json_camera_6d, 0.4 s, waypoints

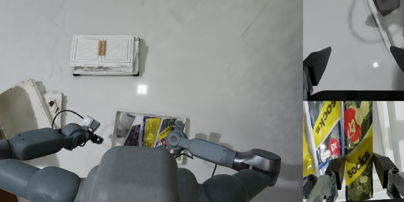R 117 229 1436, 3 21 98, 96 28 -9, 40. L -287 176 1378, 10 13 99, 86 49 -15, 83. Camera 1518, 0 -30 -95
{"right": {"position": [0.117, 0.229, 1.436], "rotation": [0.289, -0.938, 0.191, 0.957, 0.277, -0.088], "gripper": 0.040}, "left": {"position": [-0.287, 0.176, 1.378], "rotation": [0.502, -0.862, 0.066, 0.859, 0.489, -0.151], "gripper": 0.083}}

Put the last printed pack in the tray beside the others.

{"right": {"position": [0.118, 0.239, 1.463], "rotation": [0.294, -0.936, 0.193, 0.955, 0.281, -0.093], "gripper": 0.027}, "left": {"position": [-0.287, 0.176, 1.378], "rotation": [0.503, -0.862, 0.065, 0.859, 0.489, -0.150], "gripper": 0.084}}
